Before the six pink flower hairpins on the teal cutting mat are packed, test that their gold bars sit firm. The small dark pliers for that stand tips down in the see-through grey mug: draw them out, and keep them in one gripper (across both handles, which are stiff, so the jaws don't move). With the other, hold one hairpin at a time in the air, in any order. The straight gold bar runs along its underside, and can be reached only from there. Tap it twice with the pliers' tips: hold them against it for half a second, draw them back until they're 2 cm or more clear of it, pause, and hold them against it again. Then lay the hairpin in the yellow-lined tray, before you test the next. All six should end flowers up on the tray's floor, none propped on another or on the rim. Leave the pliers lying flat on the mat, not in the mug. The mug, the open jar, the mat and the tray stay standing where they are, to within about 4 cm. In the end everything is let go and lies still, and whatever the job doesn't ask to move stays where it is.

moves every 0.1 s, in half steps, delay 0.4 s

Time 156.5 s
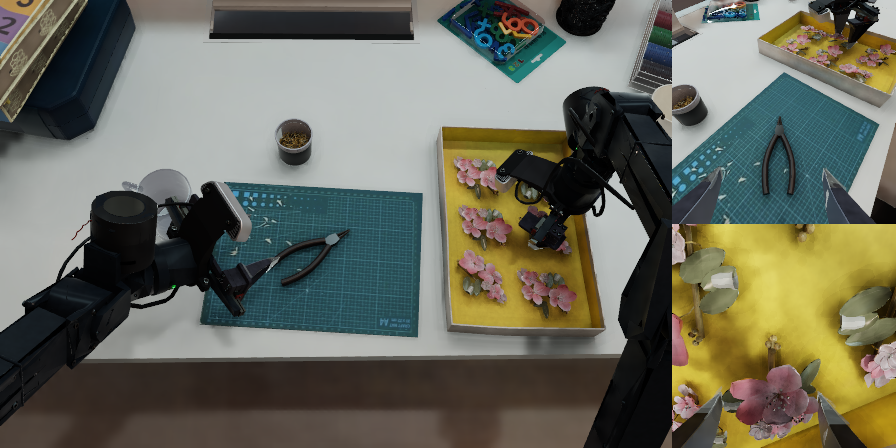C564 R585706345494599491566511575059 L485676329574548547554499416063

R500508500
R500508500
R500508500
R500506500
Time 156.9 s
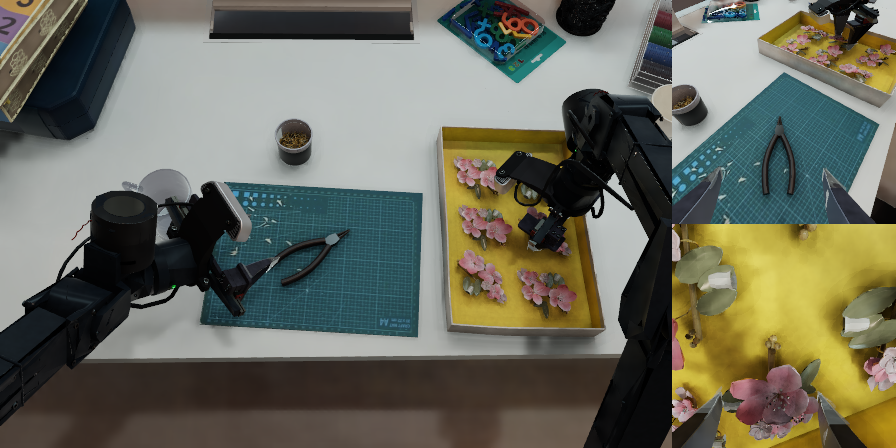C564 R585707345494599491566511575059 L485676329574548547554499416063

R500506500
R500504500
R498504501
R500502503500500500514
R500502503500500500509
R500500500500500500505
R500496500
R500494500
R500494500
R500484500
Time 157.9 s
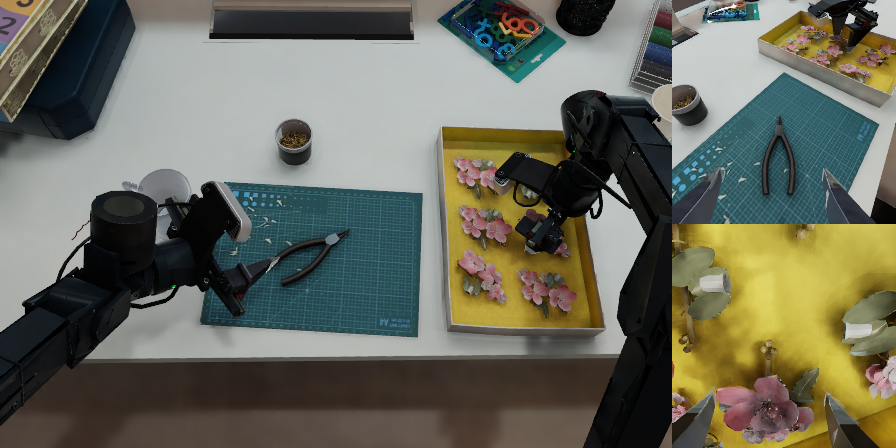C564 R585708345494599490566511575068 L485676329574548547554499416063

R500472500
R499442498
R498418494
R492406479504500505500
R485408464504500509500
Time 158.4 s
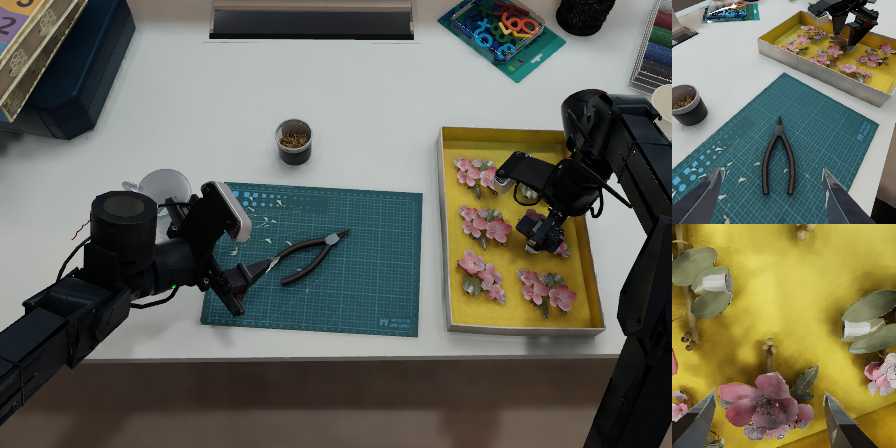C564 R585706346494599490566511575068 L485676329574548547554499416063

R479416453507502512500
R476424448511502514500
R480446457507502512500
R486466471504502509500
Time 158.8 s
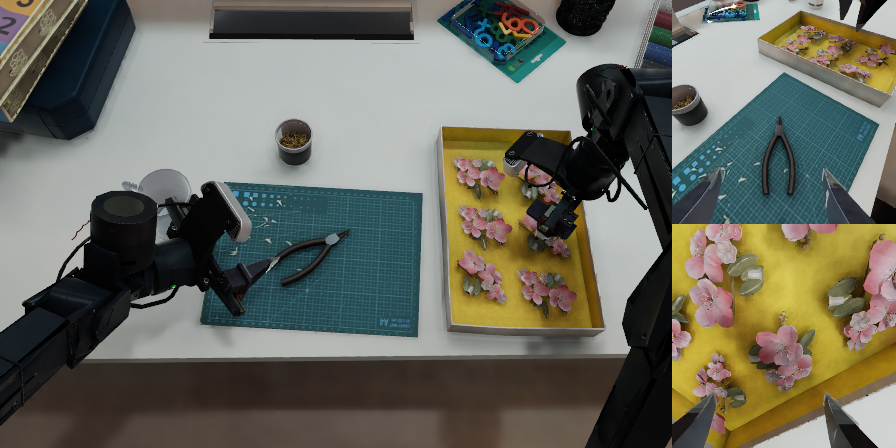C564 R583690343491599493565511575068 L485676329574548547554499416063

R494488485
R496494495
hold
hold
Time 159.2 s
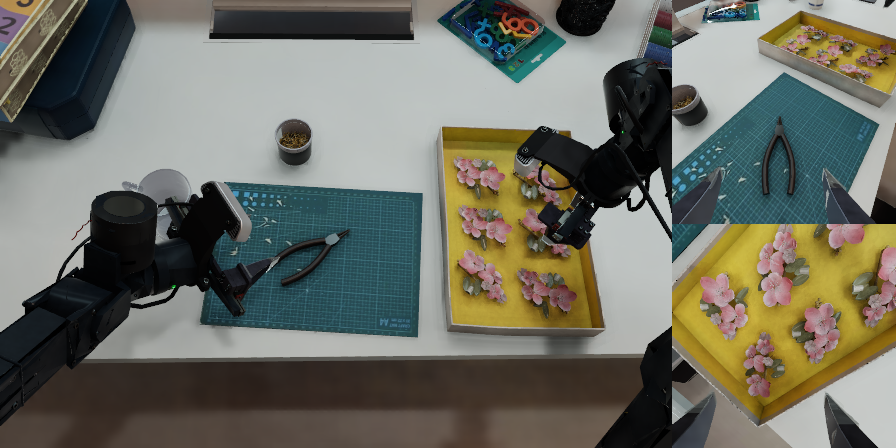C564 R580679336485599499565511575068 L485676329574548547554499416063

hold
hold
hold
hold
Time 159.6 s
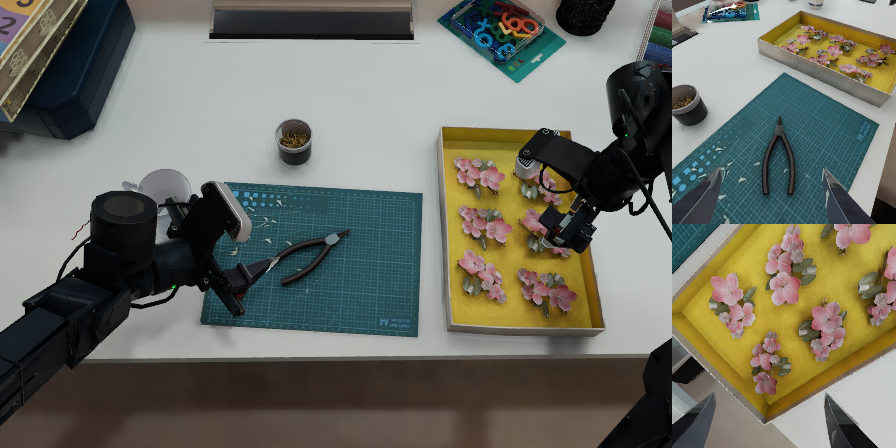C564 R579678335484599499565511575068 L485676329574548547554499416063

hold
hold
hold
hold
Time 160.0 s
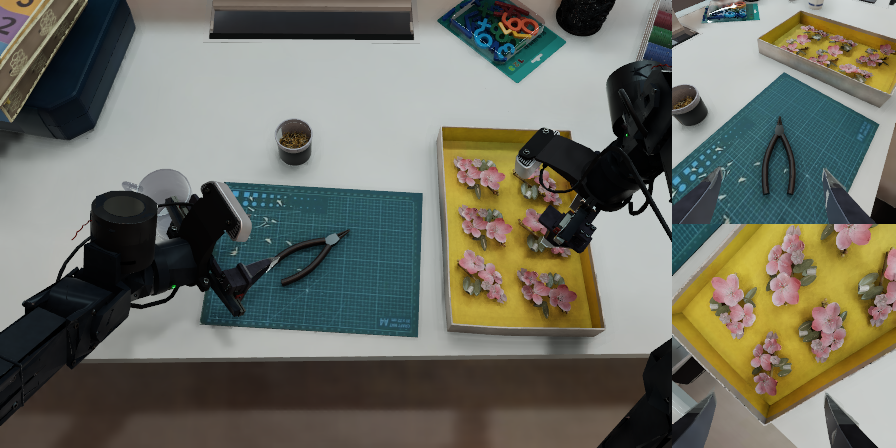C564 R579678335484599499565512575068 L485676329574548547554499416063

hold
hold
hold
hold
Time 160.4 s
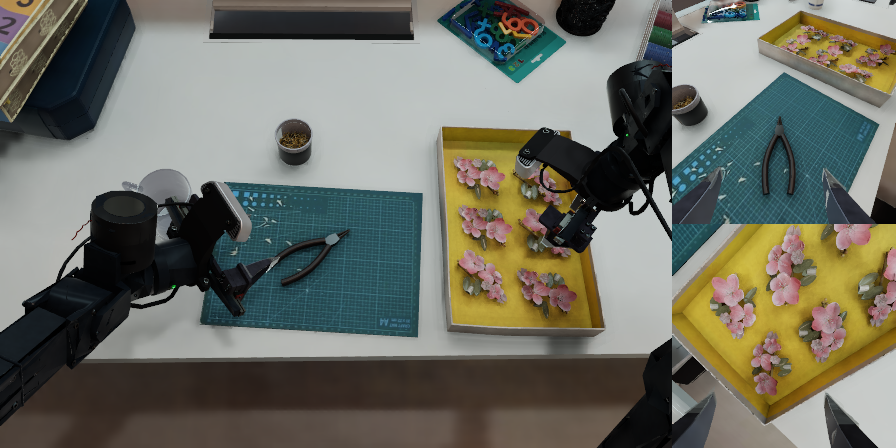C564 R579678335483599499565512575068 L485676329574548547554499416063

done
